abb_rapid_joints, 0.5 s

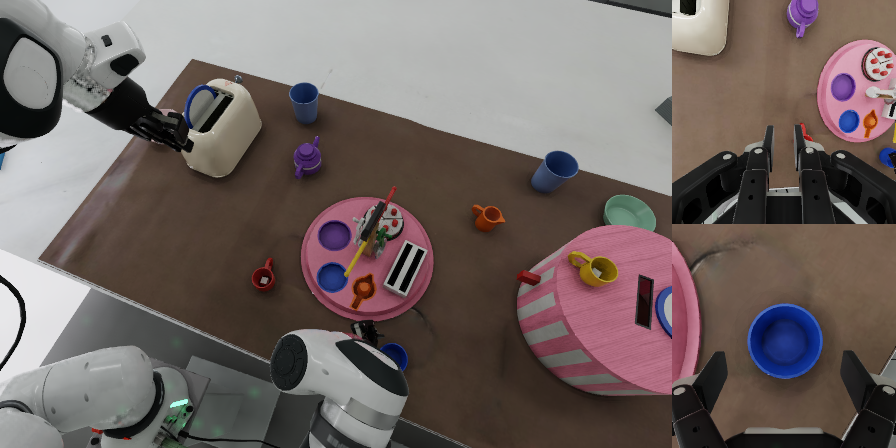R joints 40 -2 24 -136 -26 115 138, 257 -68 59, 27 -42 -87, -84 -55 0, 86. L joints 34 -38 -21 -127 -30 100 16, 428 398 345, 25 -22 -94, 7 -97 24, 21. Camera 151 -4 859, 40 16 -90, 36 -93 -1
T_ROB_R: MoveAbsJ [40.0,-2.0,23.8,-136.4,-25.9,115.5,137.6], vmax, fine, tool0;
T_ROB_R: g_MoveTo 85.8;
T_ROB_L: MoveAbsJ [34.3,-38.5,-21.0,-126.6,-30.5,100.0,16.4], vmax, fine, tool0;
T_ROB_L: g_MoveTo 20.5;

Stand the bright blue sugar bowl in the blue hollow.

T_ROB_R: MoveAbsJ [38.9,-1.7,23.7,-137.8,-27.0,117.3,137.7], vmax, fine, tool0;
T_ROB_R: g_MoveTo 85.6;
T_ROB_L: g_MoveTo 20.1;
